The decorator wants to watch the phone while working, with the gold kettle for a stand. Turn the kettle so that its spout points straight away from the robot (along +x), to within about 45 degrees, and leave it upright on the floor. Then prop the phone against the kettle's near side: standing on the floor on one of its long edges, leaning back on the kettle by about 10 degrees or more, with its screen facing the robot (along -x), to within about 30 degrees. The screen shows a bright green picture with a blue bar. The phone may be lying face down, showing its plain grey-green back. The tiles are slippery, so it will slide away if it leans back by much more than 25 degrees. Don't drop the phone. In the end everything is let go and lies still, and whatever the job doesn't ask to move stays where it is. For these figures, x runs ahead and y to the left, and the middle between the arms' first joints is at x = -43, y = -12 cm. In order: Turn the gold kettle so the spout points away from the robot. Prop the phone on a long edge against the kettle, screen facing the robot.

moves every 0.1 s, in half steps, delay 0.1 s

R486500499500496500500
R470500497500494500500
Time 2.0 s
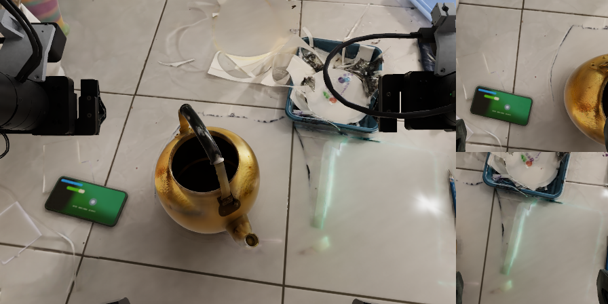C562 R560601320497588547600503500098 L441600321501587550600500498098

R444500495502490498494
R423498490504486498494
R429492489506490497500
R433486491508492497494
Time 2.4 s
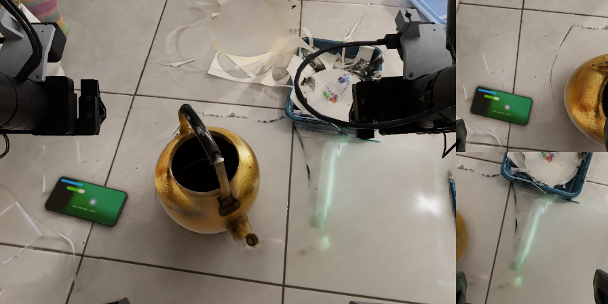C562 R550603319492589544599504510093 L441600321501587550600500498098

R430488493510492497494
R422490494510490497500
R450488495508496499500
R452486497508498499494
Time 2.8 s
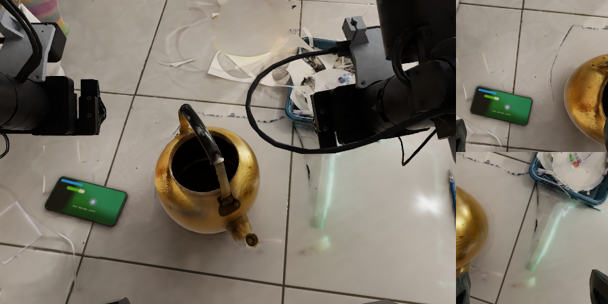C562 R537603318489589545598502520087 L441600321501587550600500498098

R440486498510494497494
R422486496510490497500
R447486503510496499500
R447486507510498499494
